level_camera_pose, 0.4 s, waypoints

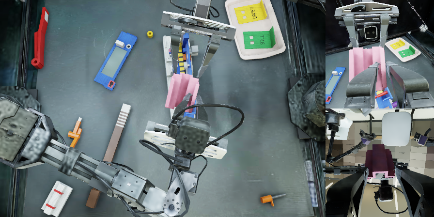R 47 580 225, -22 37 -90, 98 5 -21, 40. L 58 577 164, 23 23 95, 97 3 -24, 6. Camera 874, -1 97 24, 100 1 0
R512645306478537410598505479040 L515644291523523595597503476006

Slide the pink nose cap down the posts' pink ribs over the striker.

R511646303478537410598506479039 L514644291523524594597503476000
